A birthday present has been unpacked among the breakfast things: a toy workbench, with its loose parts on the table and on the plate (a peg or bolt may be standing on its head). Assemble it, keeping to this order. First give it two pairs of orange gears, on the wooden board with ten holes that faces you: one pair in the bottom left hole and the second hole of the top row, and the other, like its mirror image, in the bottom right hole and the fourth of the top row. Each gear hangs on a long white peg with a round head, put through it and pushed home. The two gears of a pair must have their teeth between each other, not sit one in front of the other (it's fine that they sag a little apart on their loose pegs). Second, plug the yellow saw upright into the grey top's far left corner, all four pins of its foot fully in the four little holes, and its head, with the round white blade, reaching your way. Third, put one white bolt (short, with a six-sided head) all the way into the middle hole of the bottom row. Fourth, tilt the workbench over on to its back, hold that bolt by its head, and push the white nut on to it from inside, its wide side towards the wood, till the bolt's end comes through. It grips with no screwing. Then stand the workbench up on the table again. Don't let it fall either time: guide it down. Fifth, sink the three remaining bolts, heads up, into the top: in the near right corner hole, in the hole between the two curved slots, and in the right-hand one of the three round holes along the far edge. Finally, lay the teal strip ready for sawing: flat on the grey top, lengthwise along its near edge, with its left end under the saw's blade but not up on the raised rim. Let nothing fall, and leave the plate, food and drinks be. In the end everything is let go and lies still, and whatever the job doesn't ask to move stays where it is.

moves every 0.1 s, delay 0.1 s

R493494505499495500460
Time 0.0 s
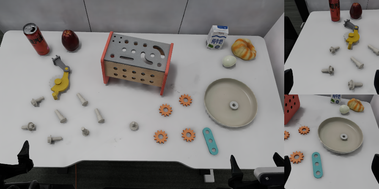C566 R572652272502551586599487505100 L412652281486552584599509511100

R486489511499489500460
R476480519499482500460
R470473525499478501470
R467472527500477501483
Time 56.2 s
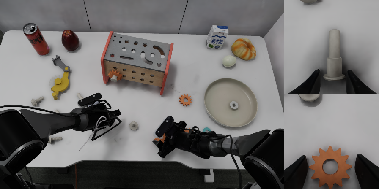C566 R518710299454582533559501581051 L464711315489597524589499545024

R500500499500500500460 L500500500500500500477
R500500500500500500460 L500500500500500500477
R500500500500500500460 L500500500500500500477
hold
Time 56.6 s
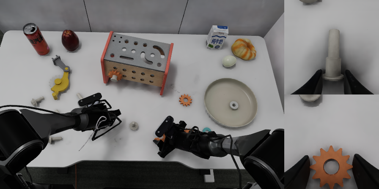C566 R518710299454582533559501581051 L464711315489597524589499545024

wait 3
R504483499504501503490 L501484499504501496490
R507467497508502506490 L503467498507503493490
R502458508507509508490 L501461498510508490490
R496458519504515507490 L499463499511514489490
R489464526498519506490 L498473500511518491490
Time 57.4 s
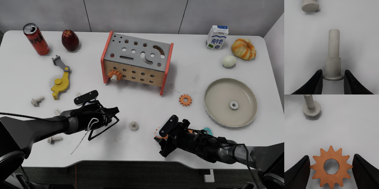C566 R518700302451576542564499577051 L465700315500595532591487540024

R483468529494520506490 L497479502511520493490
R487479520494514504490 L497487502509515496490
R485479515491514505490 L497488502510516496490
R482477514488514506490 L497487501511517496490
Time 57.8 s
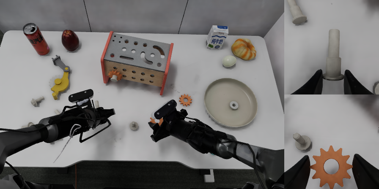C566 R512691311455575547577506564051 L465695316513591540595477522024

R486482510490511505490 L498489500509514497490
R482481507488508506490 L498488500510515498490
R478480504485507507490 L498486499511516498490
R481483503488505506490 L498488498509514498490
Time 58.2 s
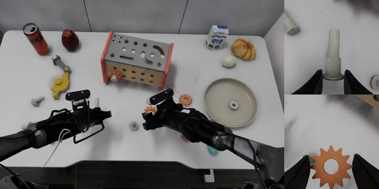C566 R506683315454577544583520552051 L464691317523586546596472504024

R478481502487504507490 L499488497511514498490
R476479501485503508490 L499487496512515498490
R478481501487502507490 L499488496510512498490
R477479501486501509490 L499487496511513499490
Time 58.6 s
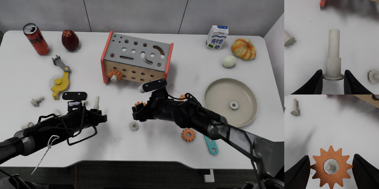C566 R497676316448578535582535545051 L464687316532580551595471487024

R474477501486500510490 L499486495513514499490
R478480500487500509490 L499488495511512499490
R475478500487498509490 L500487493513513499490
R472477500486497510490 L500486492514514499490
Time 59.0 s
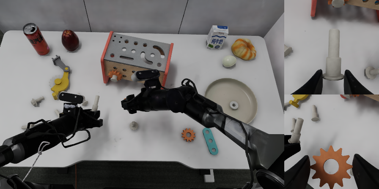C566 R489669318440576525578548539051 L463683315540573556592472472024

R476480500488497509490 L501488492512512500490
R474479500488496511490 L501487491514513500490
R473480500488496512490 L501487491515513500490
R476482501489496510490 L501488491513511500490
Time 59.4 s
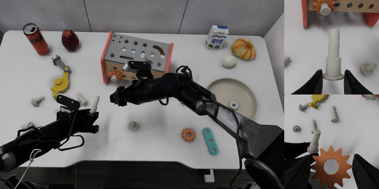C566 R480662319431571514571562534051 L463679313548565559587477455024

R478484500490496509490 L501488491513510500490
R481487500492496508490 L501488491512509500490
R483489500493496508490 L501489490512509500490
R487491500494497507490 L501491492509507500490
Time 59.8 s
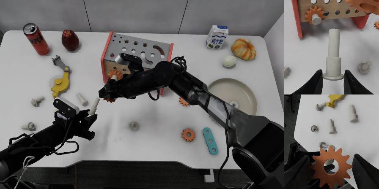C566 R472658320424565506563571530051 L463676310554557562582483445024

R491495497496497504490 L501493492508506500490
R494499495497497502490 L501495493507505500490
R495501493498497501490 L501495493507505500490
R495502492498496501490 L501495494506504499490
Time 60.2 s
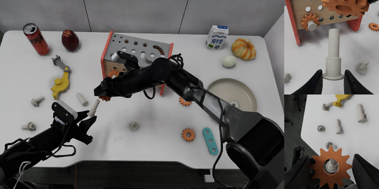C566 R470659320422563503561574528051 L463674309557553563579489439024

R494502491498496501490 L501495494506504499490
R494502490498496500490 L501495494505504499490
R495500491499497500490 L501496495504503500490
R496497493 L501497496503502500490
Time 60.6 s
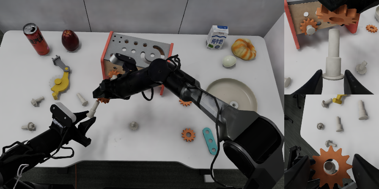C566 R469660319423563500561574528051 L463673308559550564577492436024

R498497495 L501499496
R499497497 L500500496
R499497497 L501500496
R500497497 L501499496
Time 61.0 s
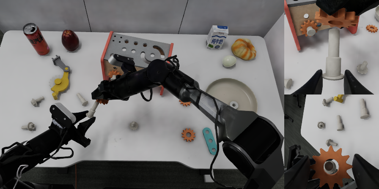C566 R468660318422563500561574528051 L463673308558549565577493436024

R500498497 L502499497
R500499497 L502499498
R500498498
hold
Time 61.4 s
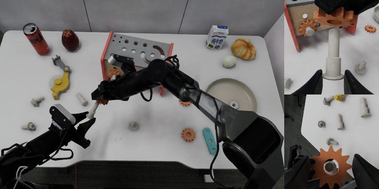C566 R468660318423563499561575528051 L463673307559549564576492436024

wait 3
R499499499500499501490
R497499498
R496501496499498501490
R495503495
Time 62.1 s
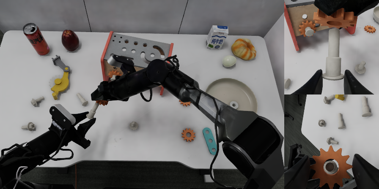C566 R468660317422563498560575529051 L463673307559548564576492436024

R496504496
R496506496499499499490
R496509496498499499490
R497509497
